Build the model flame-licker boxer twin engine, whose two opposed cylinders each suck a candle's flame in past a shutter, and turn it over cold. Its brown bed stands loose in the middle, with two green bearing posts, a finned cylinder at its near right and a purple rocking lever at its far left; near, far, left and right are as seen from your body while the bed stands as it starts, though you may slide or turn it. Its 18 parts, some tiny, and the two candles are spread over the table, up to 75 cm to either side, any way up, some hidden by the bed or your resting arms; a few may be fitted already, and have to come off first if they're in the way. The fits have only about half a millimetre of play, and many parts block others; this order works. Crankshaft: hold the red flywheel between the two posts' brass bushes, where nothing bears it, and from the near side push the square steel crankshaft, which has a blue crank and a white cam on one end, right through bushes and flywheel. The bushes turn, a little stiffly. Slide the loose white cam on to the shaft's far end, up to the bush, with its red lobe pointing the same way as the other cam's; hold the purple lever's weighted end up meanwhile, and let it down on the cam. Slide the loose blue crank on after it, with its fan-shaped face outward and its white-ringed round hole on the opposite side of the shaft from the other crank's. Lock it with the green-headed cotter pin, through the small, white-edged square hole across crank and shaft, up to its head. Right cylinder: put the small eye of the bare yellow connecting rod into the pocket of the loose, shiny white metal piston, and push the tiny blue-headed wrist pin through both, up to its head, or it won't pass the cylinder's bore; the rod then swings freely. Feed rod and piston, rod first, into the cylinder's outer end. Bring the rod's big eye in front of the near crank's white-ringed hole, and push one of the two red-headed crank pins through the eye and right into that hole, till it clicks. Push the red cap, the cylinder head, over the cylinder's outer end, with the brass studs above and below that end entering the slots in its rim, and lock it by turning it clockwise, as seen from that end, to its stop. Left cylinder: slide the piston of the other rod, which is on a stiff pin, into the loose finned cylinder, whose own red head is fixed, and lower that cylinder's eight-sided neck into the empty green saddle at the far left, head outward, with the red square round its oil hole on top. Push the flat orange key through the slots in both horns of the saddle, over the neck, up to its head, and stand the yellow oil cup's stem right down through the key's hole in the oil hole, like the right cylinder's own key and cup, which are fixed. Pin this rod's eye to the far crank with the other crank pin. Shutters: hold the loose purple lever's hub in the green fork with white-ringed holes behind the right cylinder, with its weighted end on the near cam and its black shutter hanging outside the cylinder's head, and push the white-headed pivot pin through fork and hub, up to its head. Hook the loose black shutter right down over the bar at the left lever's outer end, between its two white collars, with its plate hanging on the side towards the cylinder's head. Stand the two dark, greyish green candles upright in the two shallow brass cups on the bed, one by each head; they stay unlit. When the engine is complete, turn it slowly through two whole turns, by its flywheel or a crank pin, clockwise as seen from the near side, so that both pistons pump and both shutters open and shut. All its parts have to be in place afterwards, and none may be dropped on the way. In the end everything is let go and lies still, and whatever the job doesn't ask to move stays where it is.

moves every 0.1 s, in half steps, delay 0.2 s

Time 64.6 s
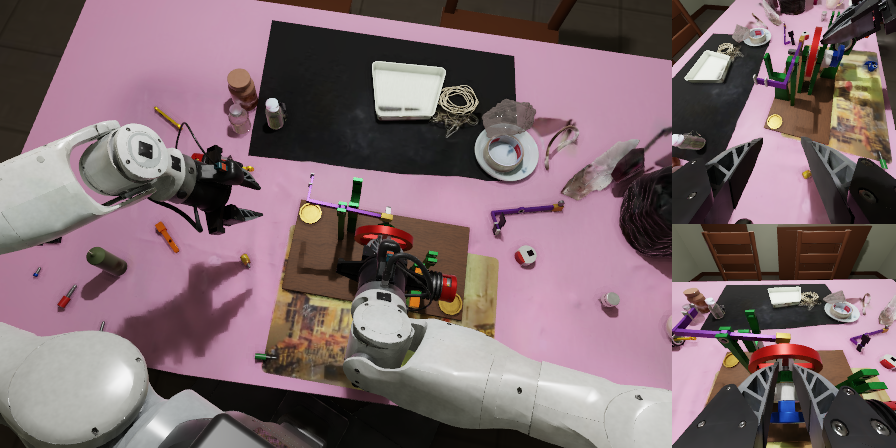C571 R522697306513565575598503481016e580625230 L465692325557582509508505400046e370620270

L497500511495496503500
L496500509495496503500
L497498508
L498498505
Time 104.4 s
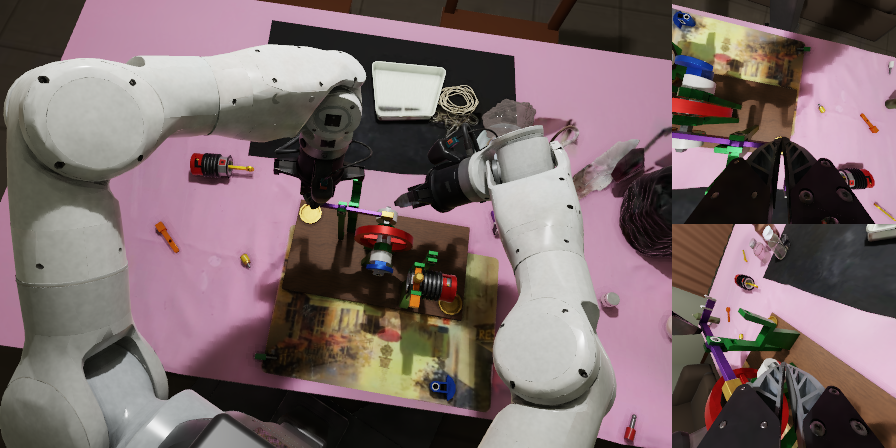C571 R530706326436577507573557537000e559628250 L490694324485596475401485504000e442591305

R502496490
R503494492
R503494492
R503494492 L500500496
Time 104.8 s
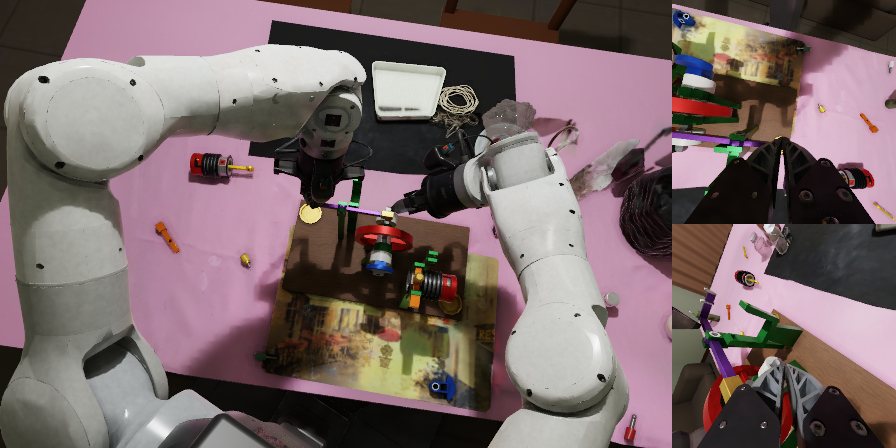C571 R528707324436577506573558537000e561627249 L490694325485596475401485503000e442591305

R501496493e503480496 L500500496
R503496496e498482501
R504496500
R498496501 L500500496
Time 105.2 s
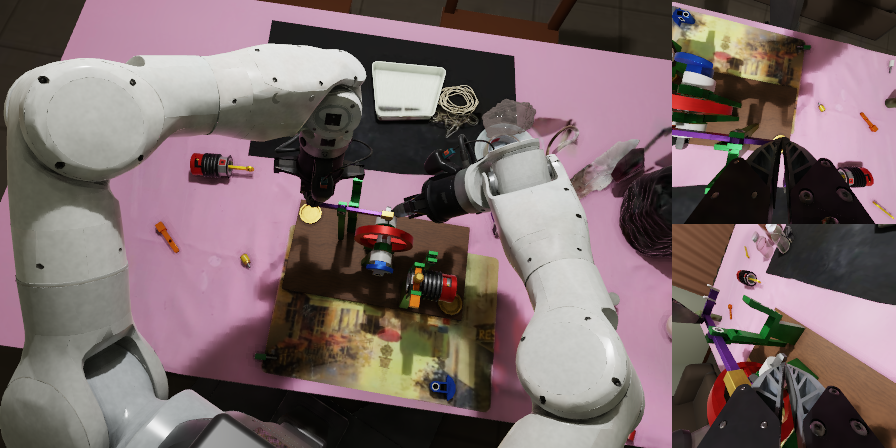C571 R529707322436576507573558537000e563625248 L490694325485596475401485503000e442591305

R498496501
hold
hold
hold
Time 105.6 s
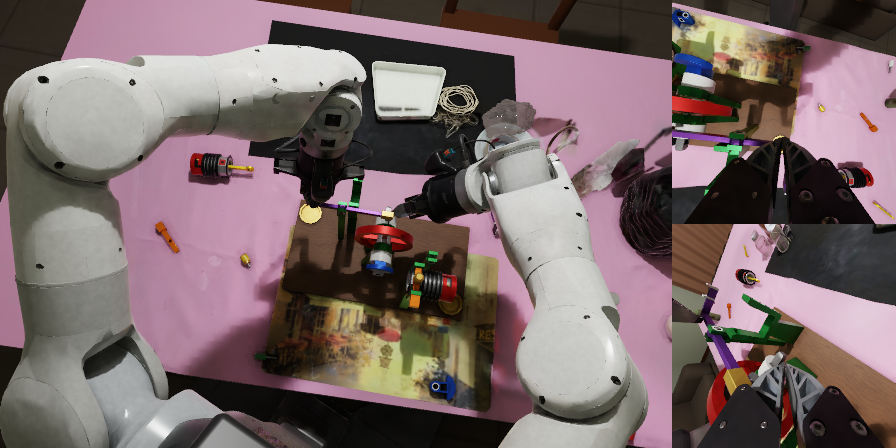C571 R529706322436577507573557537000e562624248 L490694324485596475401485503000e442591305

R499498503 L500496500
R500498504 L500494500
R503496505 L498494501
R506496503 L498494501
R507496501 L498496501
R505496502 L498496501
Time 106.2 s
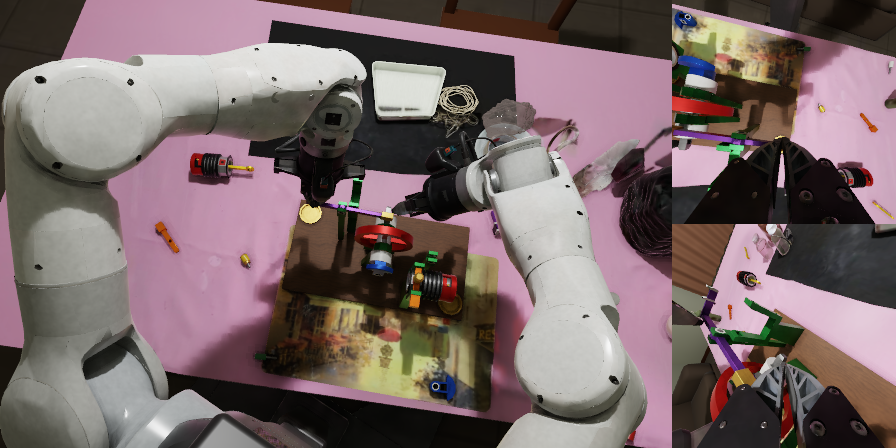C571 R529705323436576507573558538000e562624248 L490693324485596475401485503000e442590304

R505496502 L498496501
R505498502
R509490500e493486504 L498490501
R515482499e493480504 L498482501e503484489
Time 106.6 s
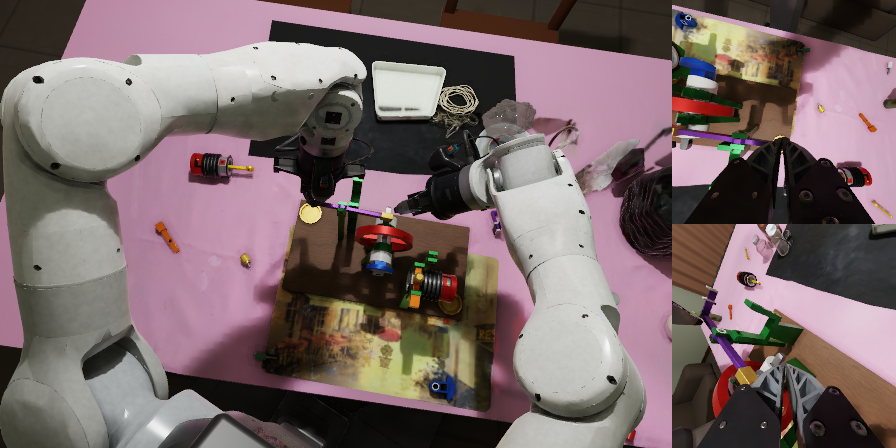C571 R530705323436576507573558537000e562623248 L490692324485596475401485503000e442590304

R513484502 L498486501e504486491
R505492504 L497494504
hold
hold
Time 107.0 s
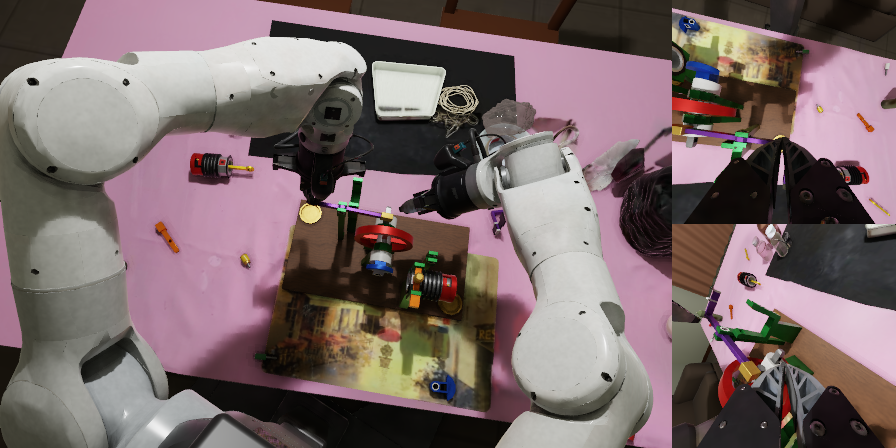C571 R532703323436576507573558537000e562620248 L490690324485596475401486503000e442588303

hold
R511478487511490499500
R525460474521478498500
R539450466528476497540
R541452463529478499540
R543460457529478499540
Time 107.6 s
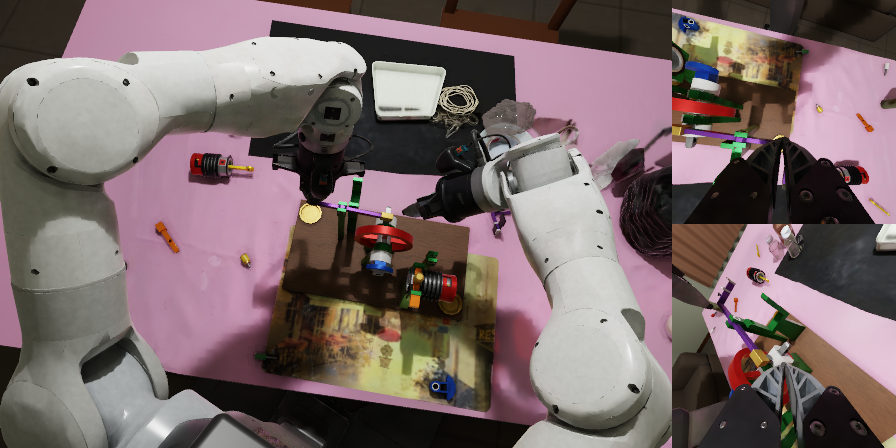C571 R534698319436576507568553551005e565616245 L490690324485596475401485503000e442588303

R546466453528478497534
R543474448526478498521
R542480446527478499509
R541490445527478499500
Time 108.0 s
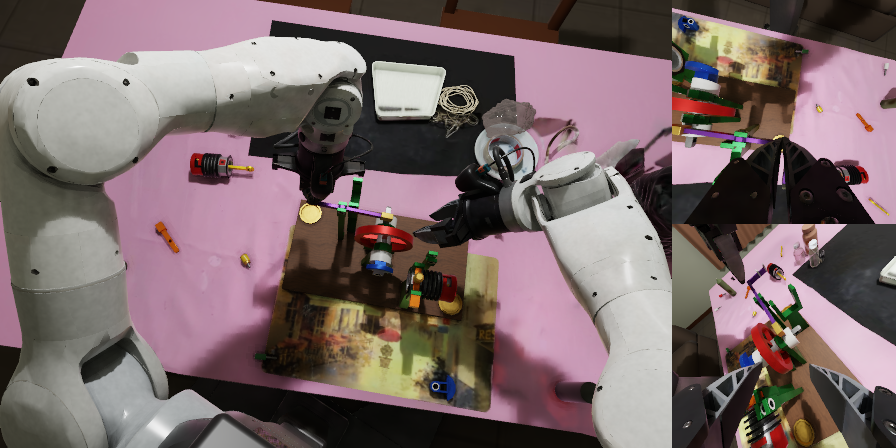C571 R541692310435575511557539572059e573608234 L490690324485596475401485503000e442588303

R541496445527478499500
R537506446527478499500
R537512446528478497500
R524508467515488499500
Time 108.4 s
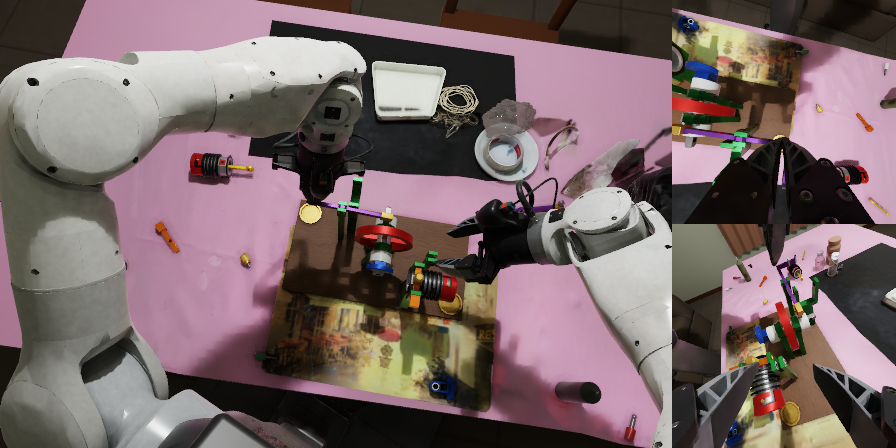C571 R548691299434574513543523587064e579605223 L490690324485596475401485503000e442588303

R518508475513490500500
R517514473518486500500
R520518469516488501500
R513512482509494500500
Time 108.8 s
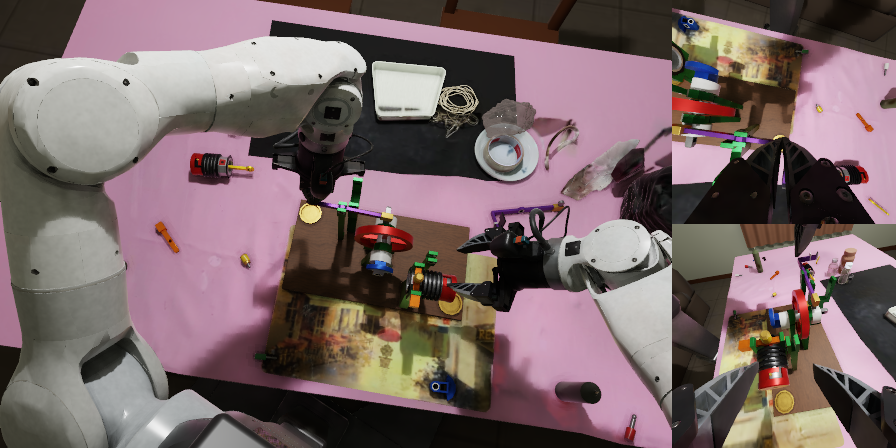C571 R553694291433573515530508595064e583605216 L490690324485596475401485503000e442588303

R510514488507494501500
R508516489509492500500
R510518488507494501500
R509514491505496502500
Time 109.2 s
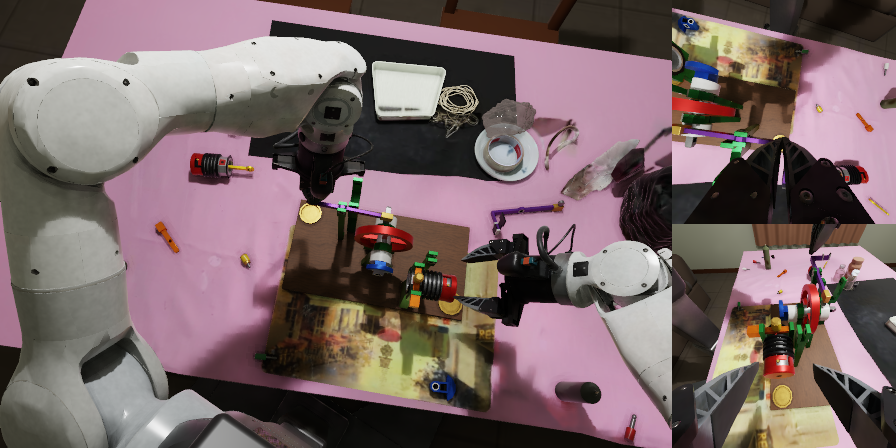C571 R555696288432572516525502597064e585607213 L490690324485596475401485503000e442588303

R508512494504498500500
R508512494504498500500
R505510493504496500500
R505512493
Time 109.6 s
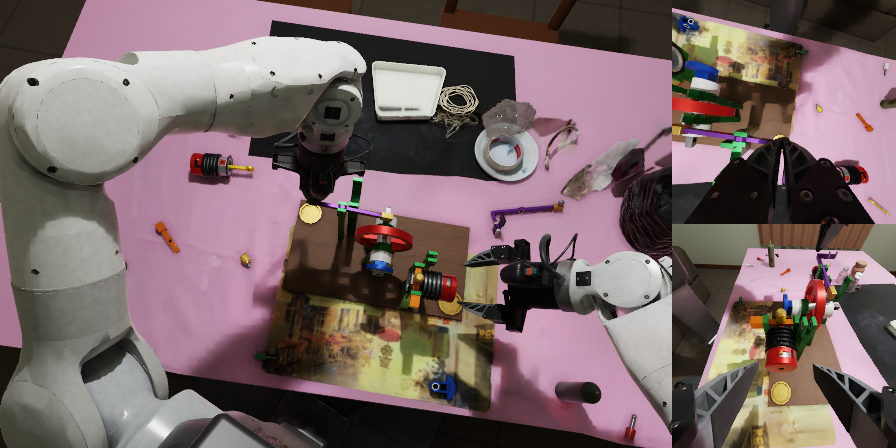C571 R556698287432571516521498598064e586608212 L490690324485596475401485503000e442588303

R506510495504498500500
R504508495
R504504498
hold
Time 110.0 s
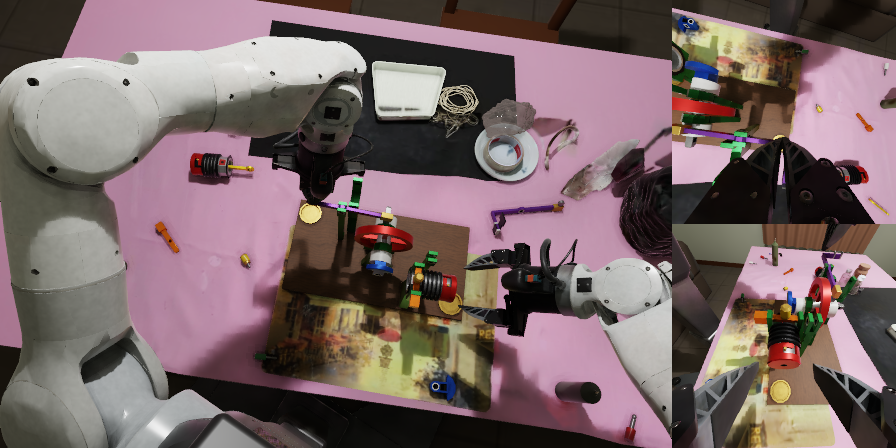C571 R557700286431571517518495598064e586609211 L490690324485596475401485503000e442588303

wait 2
R491512500501500502495
R483522502504500503495
R483518502
R485514501
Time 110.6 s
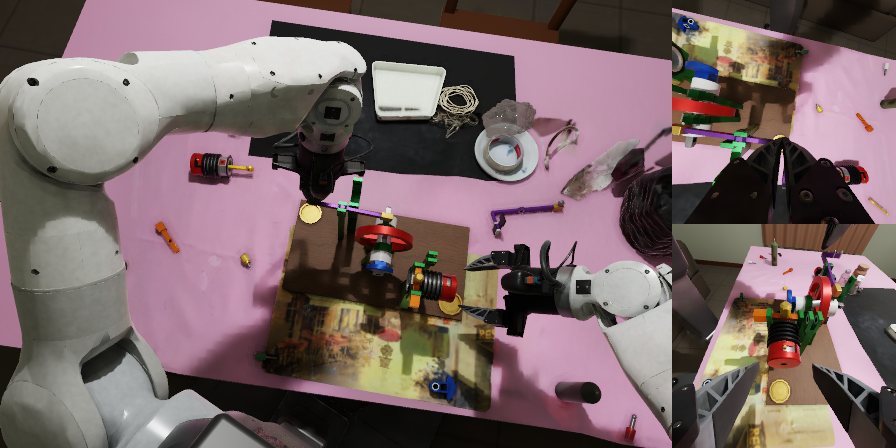C571 R557701286431570518519494598061e586610211 L490690324485596475401485503000e442588303

R486512503
R485514501
R488512502
R488510502
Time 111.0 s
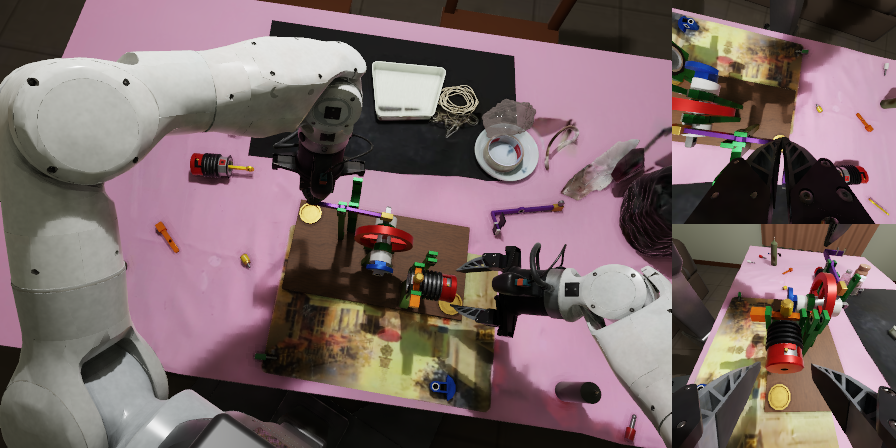C571 R554704286431570518519493598060e586611212 L490690324485596475401485503000e442588303

R489508501
R489508501
R492506502
R492506502
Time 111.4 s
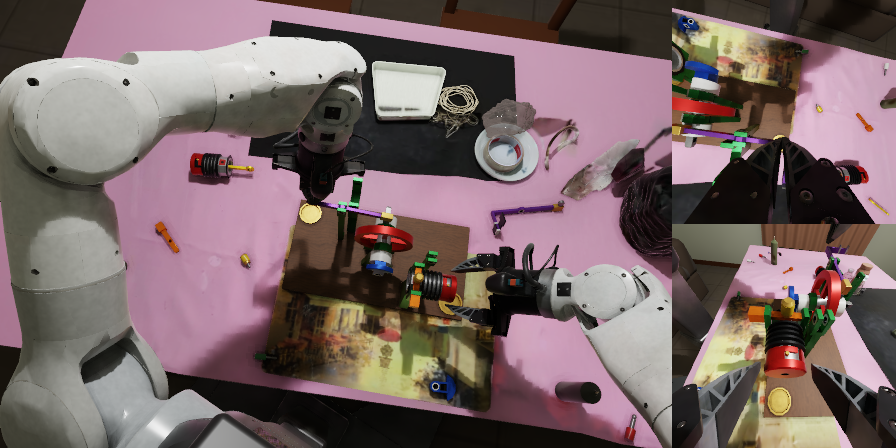C571 R553706287430570518519493598060e586612213 L490690324485596475401485503000e442588303

R494504501
R496504500
hold
R498502501500498500460
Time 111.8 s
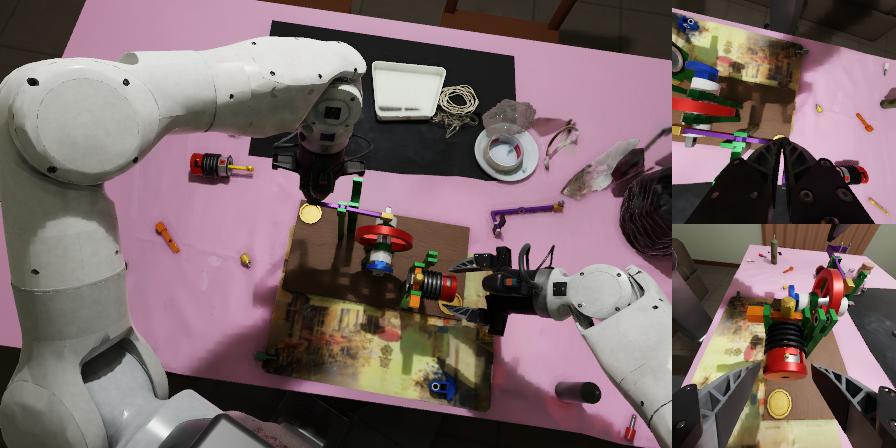C571 R552707287430569518519493598060e586612214 L490690324485596475401485503000e442588303

R498500501500498500460
R498500501500500500460
R498500501500500500460
R498500501500500500460
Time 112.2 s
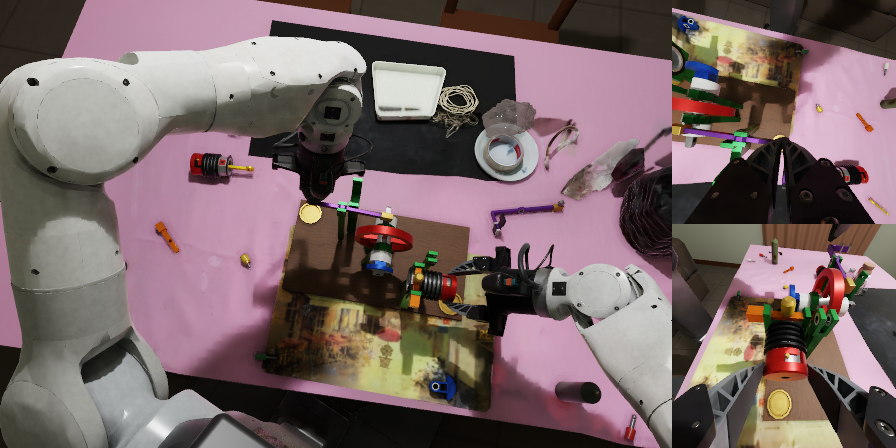C571 R552707287430569518518493598049e586612214 L490690324485596475401485503000e442588303

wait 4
R498500501512500498490
R498500501523500497490
R498500501526502498490
R498500501525502496490
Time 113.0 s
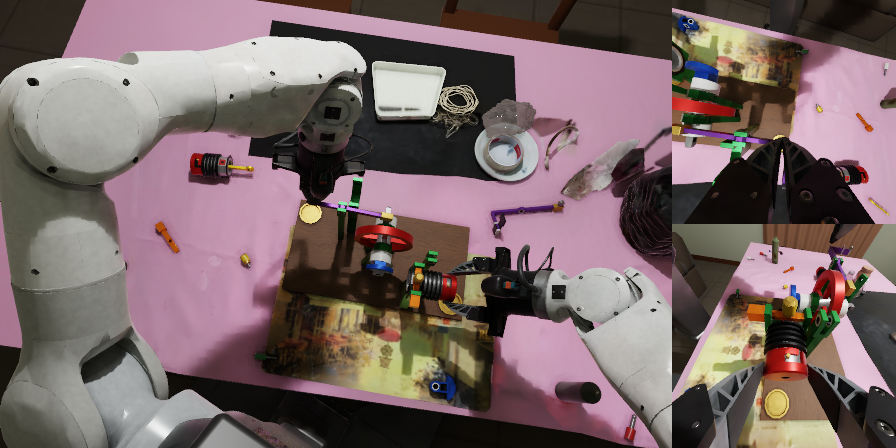C571 R552707287431569521517487598049e587612212 L490690324485596475401485503000e442588303

R498500501525502496490
R498498501527502495490
R498498501528502497490
R498498501526502498490
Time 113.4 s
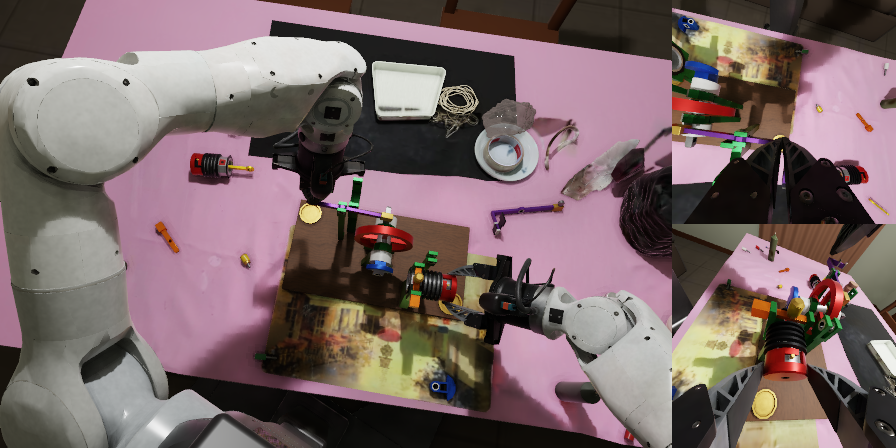C571 R552707287434566534516468593049e589612205 L490690324485596475401485503000e442588303

R498500501526502498490
R498500501526502498490
R498498501526502498490
R498498501526502498490
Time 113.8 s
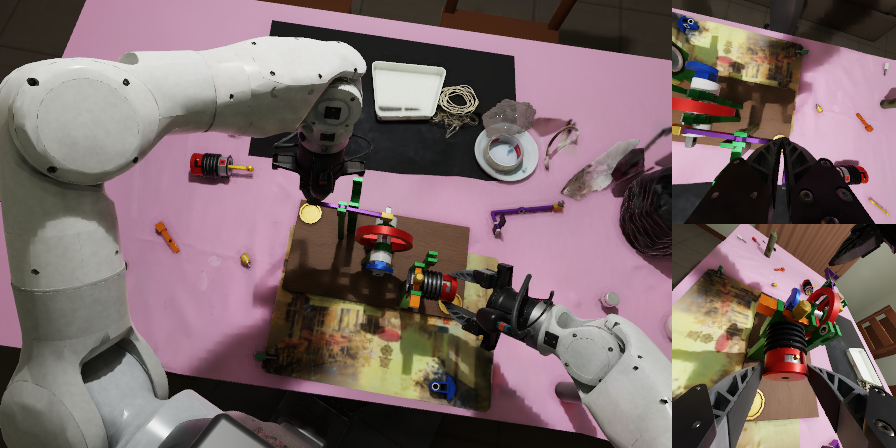C571 R552707287436560548515448584049e591615197 L490690324485596475401485503000e442588303

R498498501526502498490
R498500501526502498490
R498500501515502499490
hold
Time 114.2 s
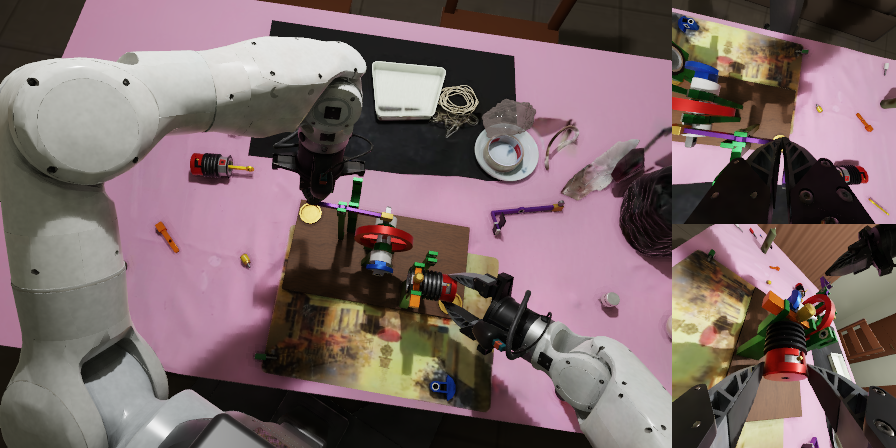C571 R552706288438552559513433573049e591619192 L490690324485596475401485503000e442588303

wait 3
R504498500
R511498499
R515500499
R519500497
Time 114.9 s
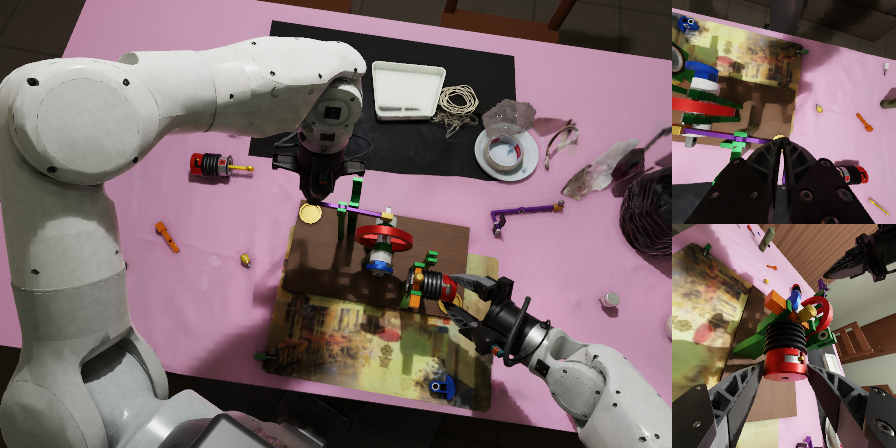C571 R552706287438551560513431572049e592620190 L490690324485596475401485503000e442588303

R519500497
R517500498
R513500500
R512500498
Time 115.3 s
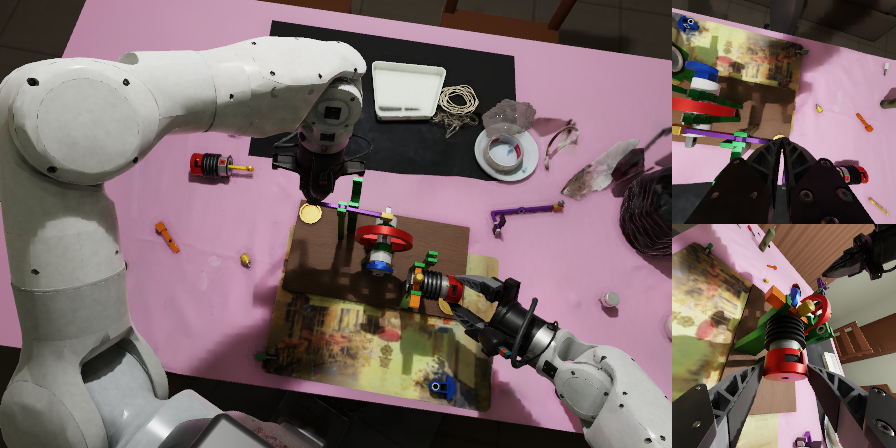C571 R555706287438551560513431572049e592620189 L490690324485596475401485503000e442588303

R512500496
R512500496
R508500498
R504500500
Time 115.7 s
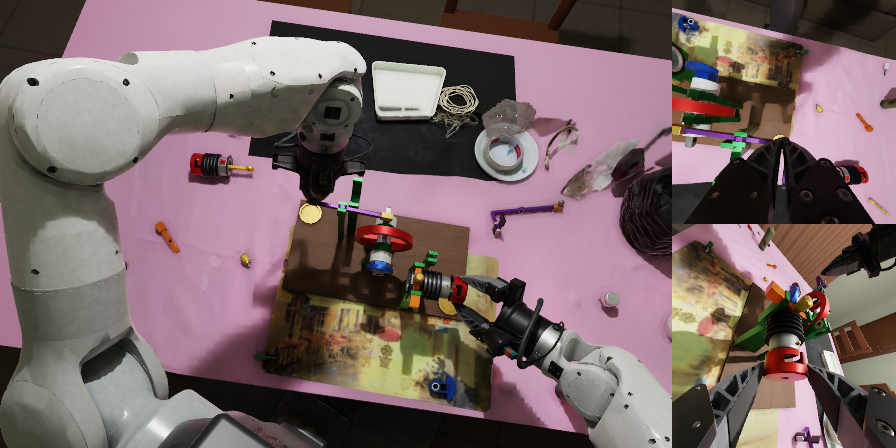C571 R556706287438550560513431571049e592620189 L490690324485596475401485503000e442588303

hold
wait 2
R512494505499498485490
R522488511498496470490
R527488522502494465490
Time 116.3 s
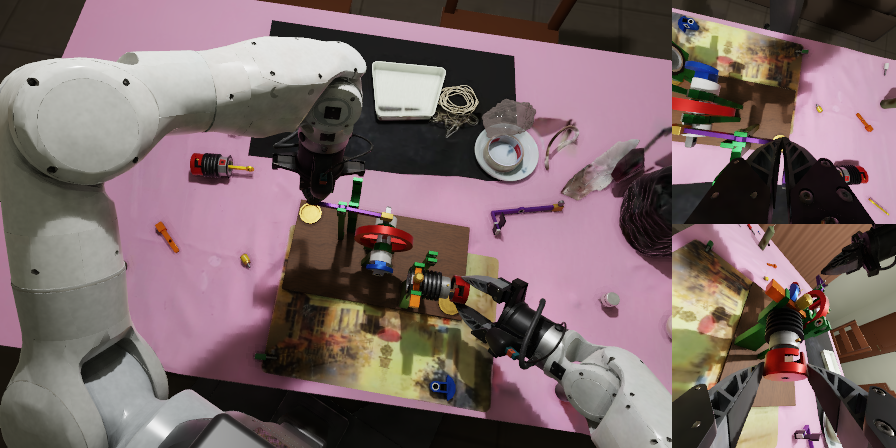C571 R558707287439552560512432572049e592620189 L490690324485596475401485503000e442588303

R531500524502494465490
R527512522499494464490
R524514524499492464490
R523516522499492464490
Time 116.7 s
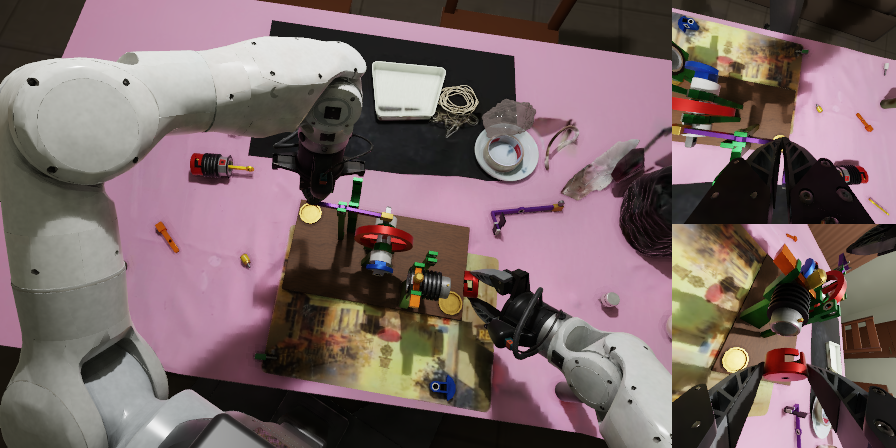C571 R565708290454568557490432573049e591616191 L490690324485596475401485503000e442588303

R525518521500492462490
R522520520499492464490
R521522518499492464490
R521524518498494462490
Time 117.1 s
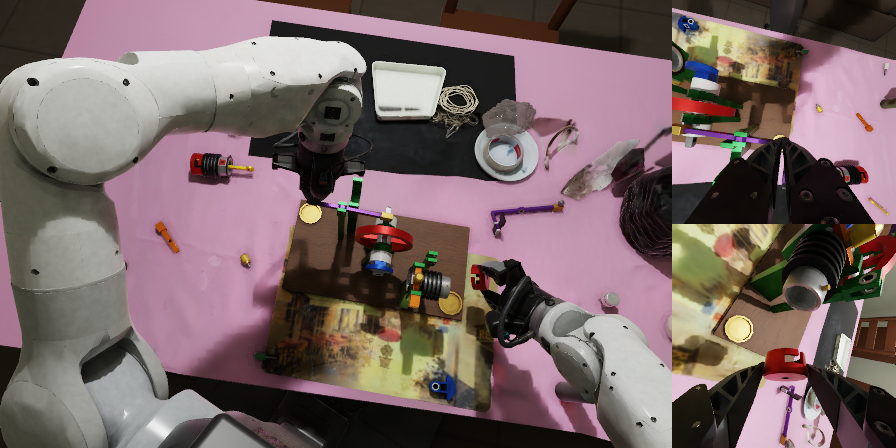C571 R571712295471578555470438572049e590613197 L490690324485596475401485503000e442588303

R520524517498494465490
R517524516498492465490
R519528515497492463490
R517530516498492465490
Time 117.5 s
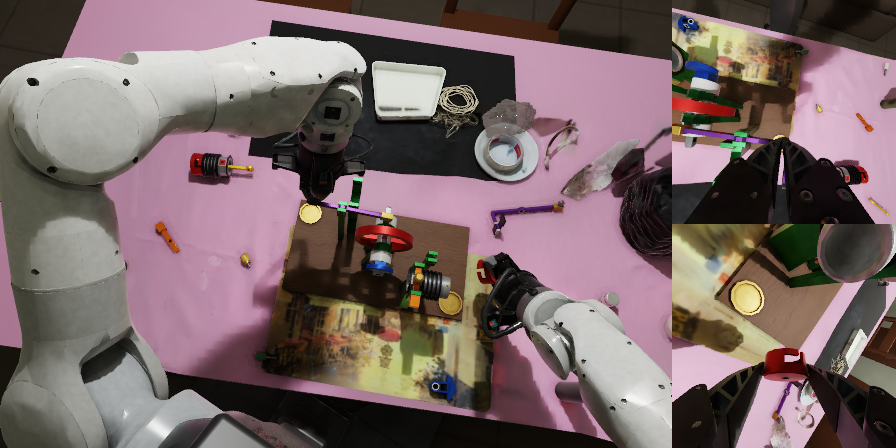C571 R577717298491584554452449571049e588611204 L490690324485596475401485503000e442588303

R516530517498492465490
R518532513497492463490
R516532514497492463490
R516532514498492465490
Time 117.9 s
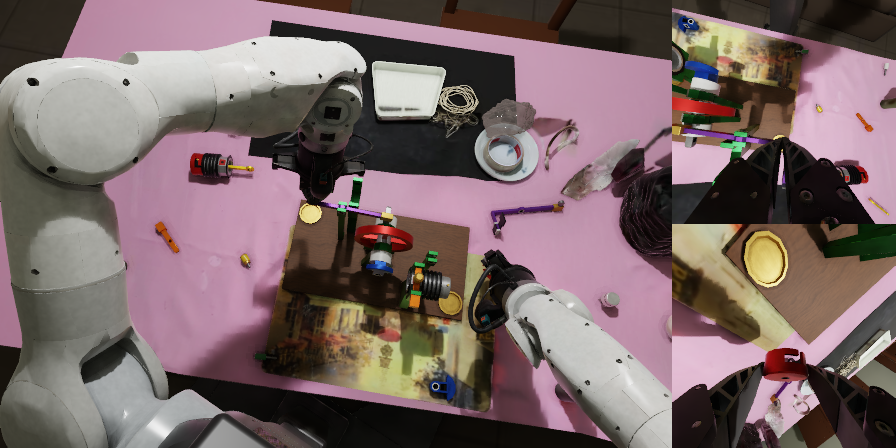C571 R581721301509584553439462570049e586611213 L490690324485596475401485503000e442588303

R515532515498492465490
R505522509498496479490
R501522506497494481490
R511522508500496478490
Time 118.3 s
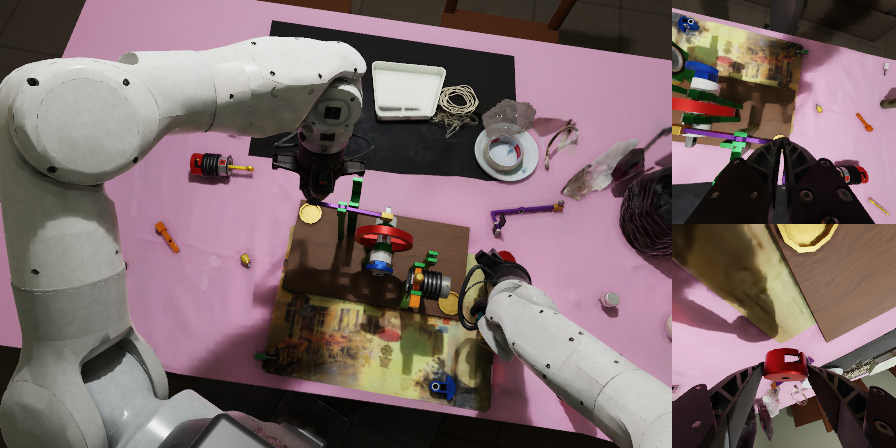C571 R586726304526580553429479567049e582612223 L490690324485596475401485503000e442588303

R506524508500496478490
R499516503498496488490
R499514503497496490490
R505512504499498489490
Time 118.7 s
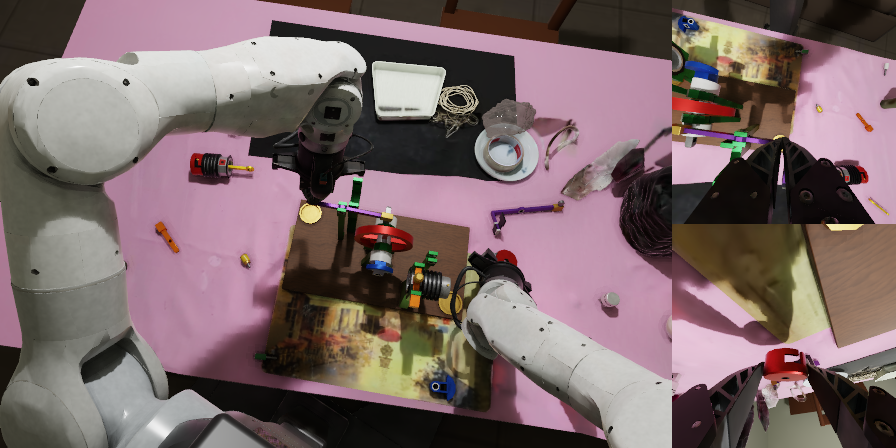C571 R587730305536576554425490566049e578615231 L490690324485596475401485503000e442588303

R502512504499498489490
R501512502499498489490
R501512502501496488490
R499512503499496489490
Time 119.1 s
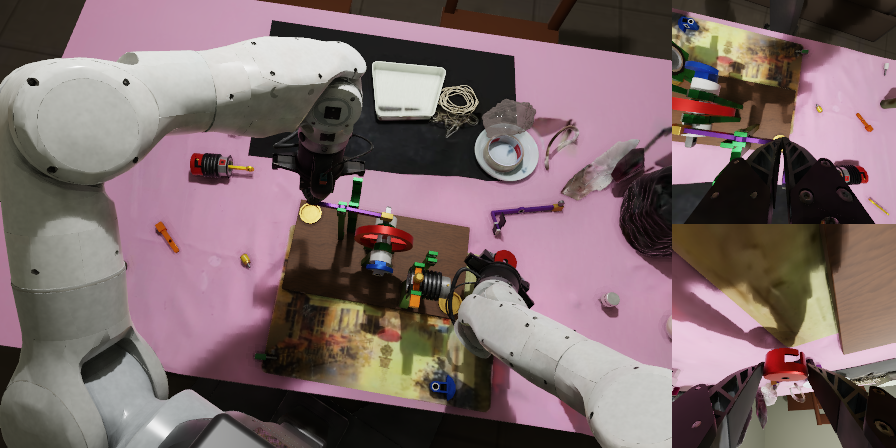C571 R588732306541574553424495565049e576617234 L490690324485596475401485503000e442588303

R500512500498498492490
R499506503
hold
hold
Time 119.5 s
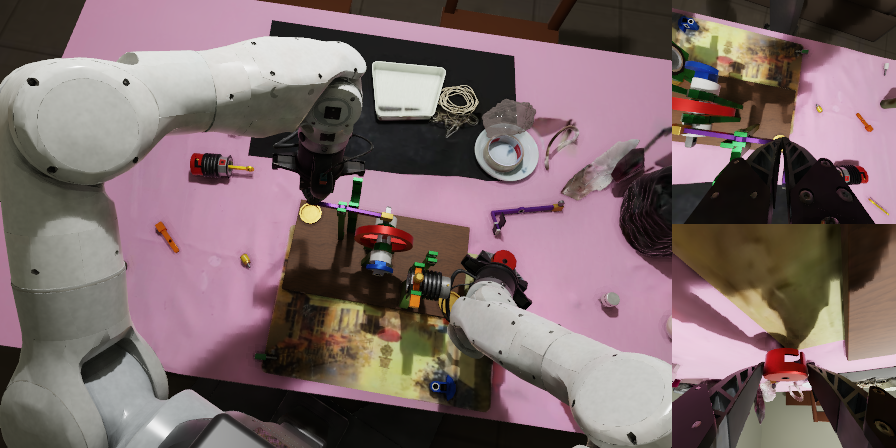C571 R589734306545571554423500564049e574619237 L490690324485596475401485503000e442588303

hold
R500504500
R501508502502502499490
R500510500
R498512501500504500490
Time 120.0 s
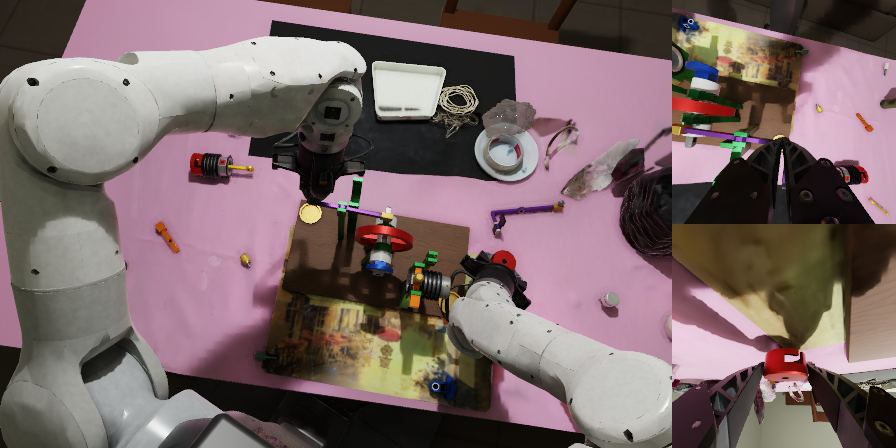C571 R589735307545571554423500564049e574620237 L490690324485596475401485503000e442588303

R498510501
R496506502
R497504499
R498504501
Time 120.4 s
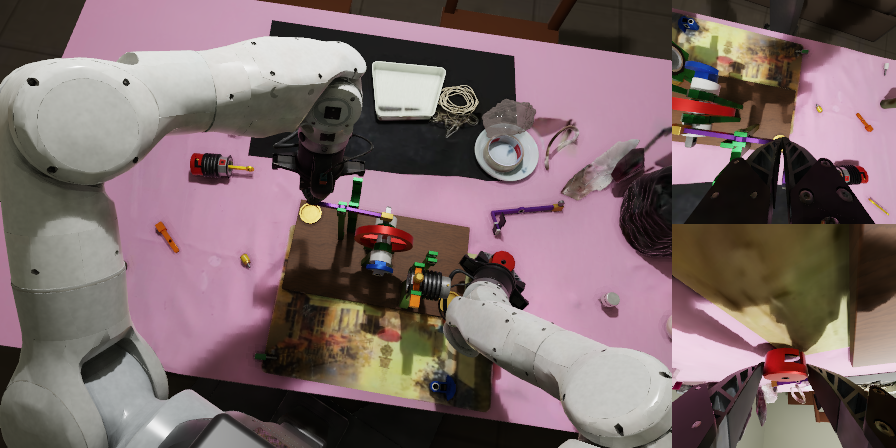C571 R589736307546571553424500566049e573622238 L490690324485596475401485503000e442588303

hold
hold
hold
hold
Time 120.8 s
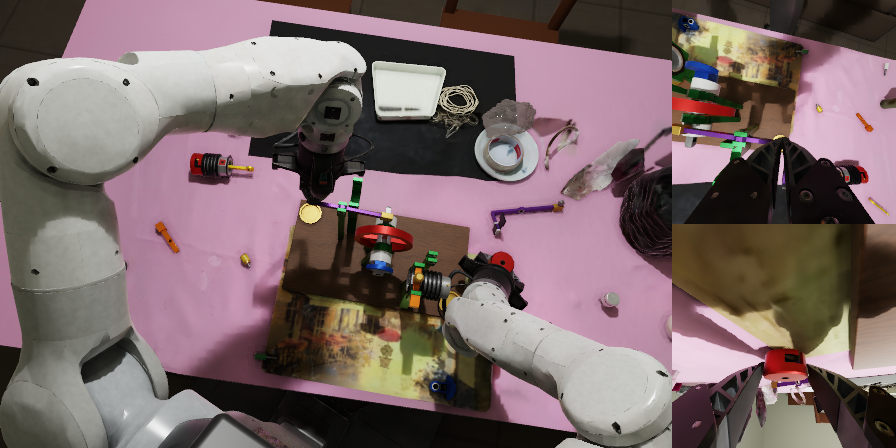C571 R589737307546571553425500566049e573622238 L490690324485596475401485503000e442588303

R498498501500500500514
R500498500500500500507
R500500500500500500505
hold
hold
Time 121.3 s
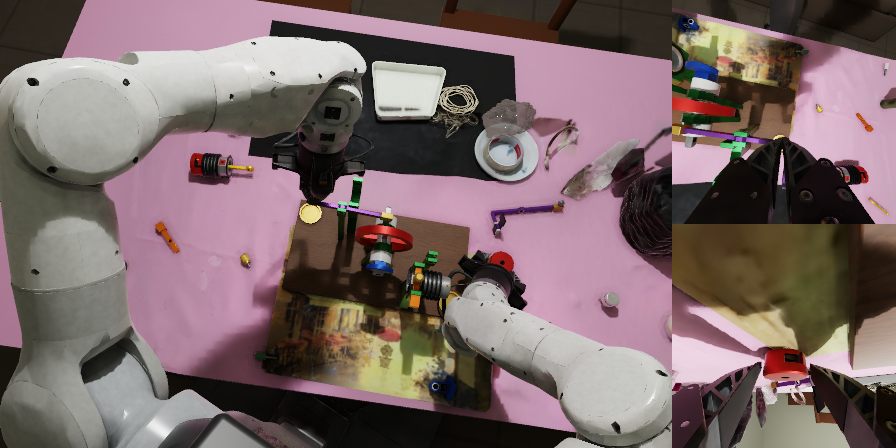C571 R589737307546571553425500566056e573622238 L490690324485596475401485503000e442588303

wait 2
R499496498
R496494497
R494488492
R492484489
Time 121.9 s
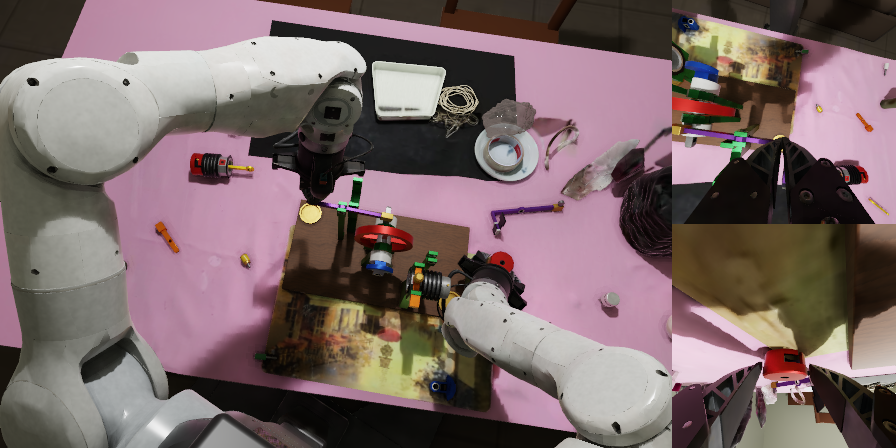C571 R588737306546571553424500566055e573622238 L490690324485596475401485503000e442588303

R491480487
R493478486
R497486490
R503492496
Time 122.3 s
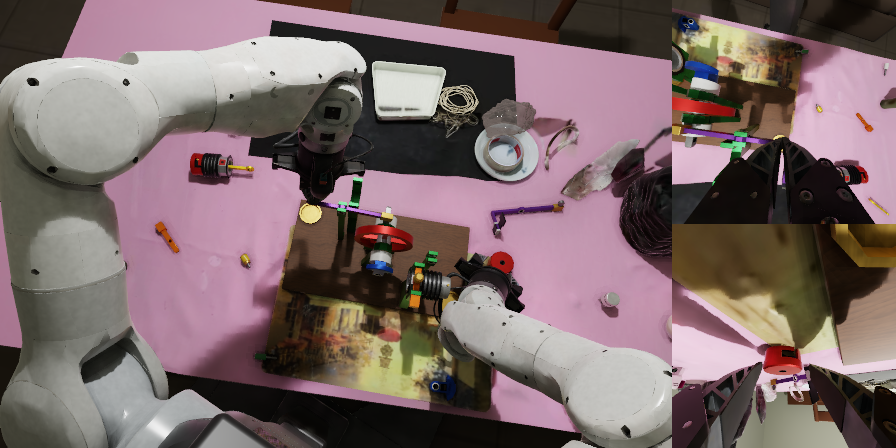C571 R586734304546571553424500565055e573619238 L490690324485596475401485503000e442588303

R504498498
R504498498
R504500498
R504500498
R504500498
R504500498
R504500498
R503500496
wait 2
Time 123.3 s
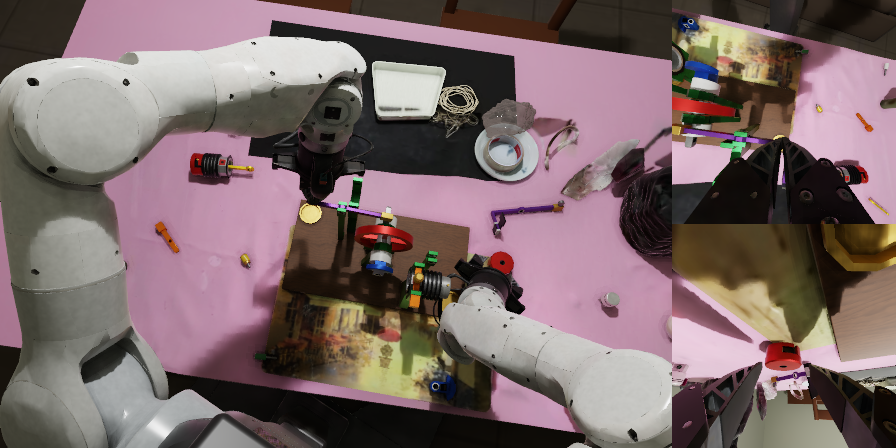C571 R586733304546571553424500565055e573618237 L490690324485596475401485503000e442588303

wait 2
R504496482498508505500e510494488
R505492436491528518500e529480460
R492484391485548532500e549470425
R466472375484552542500e556466400
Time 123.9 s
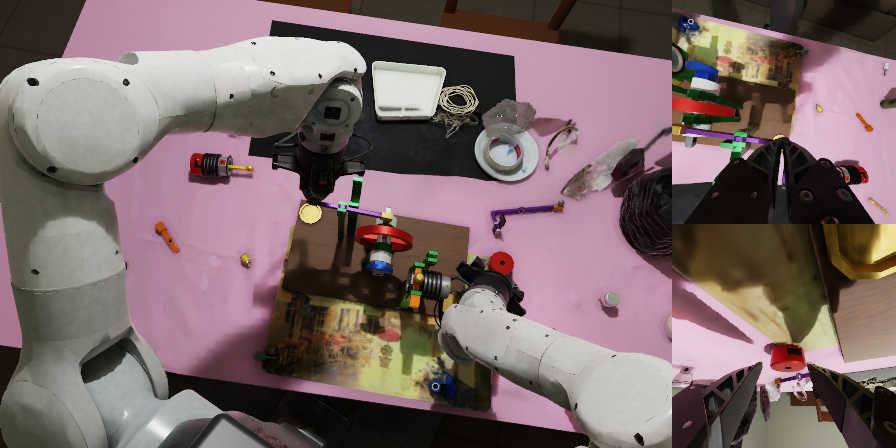C571 R586733300547573549428499570055e575617235 L490690324485596475401485503000e442588303

R450464391488544542500e549472400
R458468434493528531500e531482425
R483482475498512514500e514492466
R498494496
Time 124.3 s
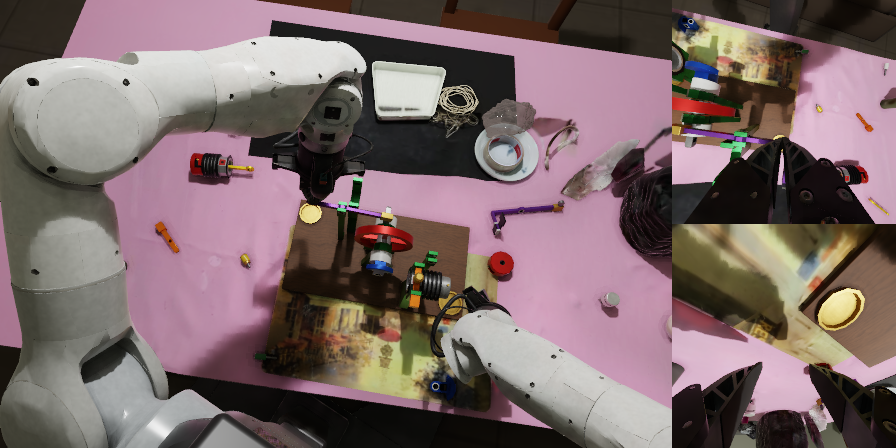C571 R579728277537589526455493589055e584612220 L490690324485596475401485503000e442588303

R498498501
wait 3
R486508482499508507500e508510489
R451526433492530527500e523534454
R412540375482554548500e536560413
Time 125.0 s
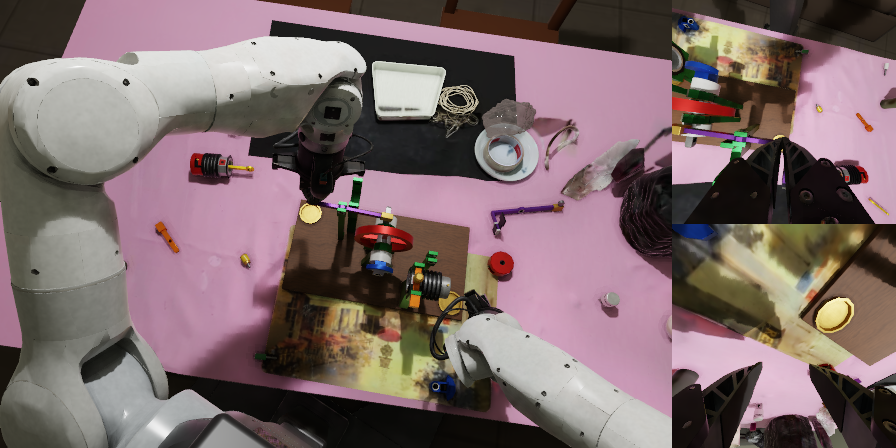C571 R577727275534591525459491591055e586612214 L490690324485596475401485503000e442588303

R391534347476566558500e535572387
R397516360475562551500e524564386
R430504406484542533500e510544416
R468504456492518515500e504520460
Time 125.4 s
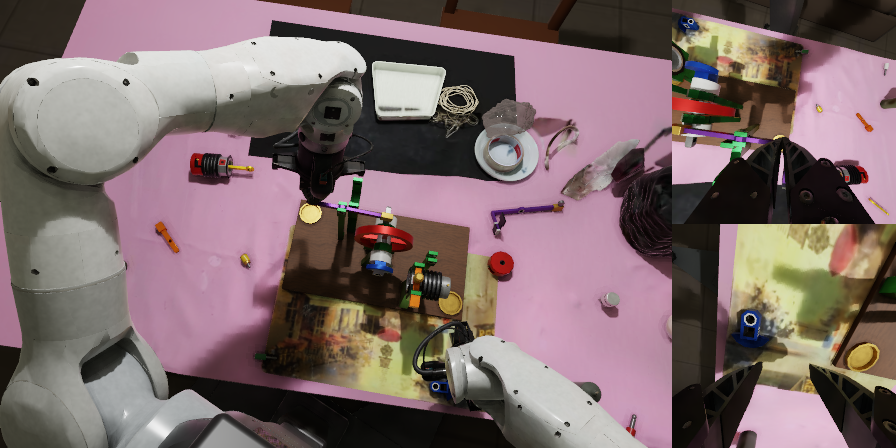C571 R559732253509599505497496600055e591620201 L490690324485596475401485503000e442588303

R493504486498504505500
hold
hold
hold
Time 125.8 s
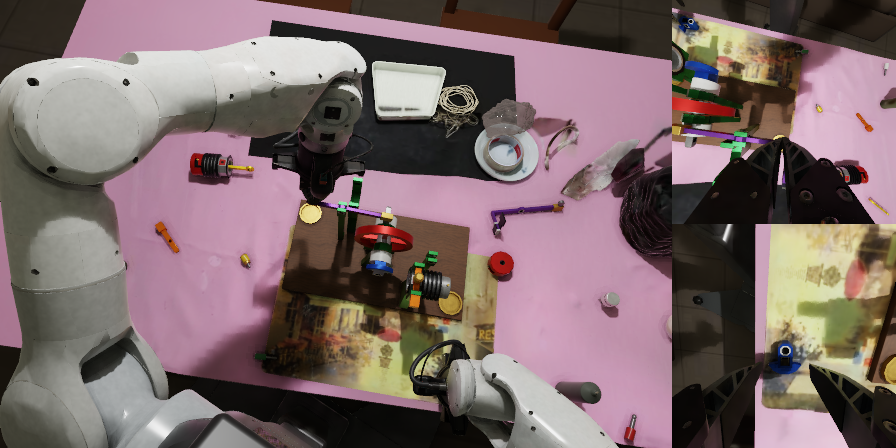C571 R553732244499600499510501600055e592625191 L490690324485596475401485503000e442588303

hold
R499500498500500500476
R499500498500500500476
R500500500500500500486
